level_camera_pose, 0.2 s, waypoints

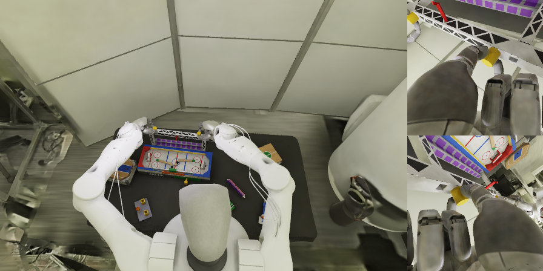R -1 1089 703, -49 87 7, -12 1 -99, 17, tips -46 -78 195, -44 -102 195, -28 -73 99, -8 -77 94, 10 -85 84. L -245 1088 732, 48 85 20, -55 11 83, 19, tips -47 79 192, -46 107 191, -28 77 99, -7 79 94, 11 85 83. Camera 1320, 2 84 54, 100 -2 0
R500772426451587507488501401017t500500500i500500500m500500500r500500500l500500500 L439772433548585520445511583019t500500500i500500500m500500500r500500500l500500500

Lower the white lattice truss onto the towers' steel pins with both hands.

R500772426451587507488501401043t495511504i496489504 L439772433548585522444510582044t495490504i496510503
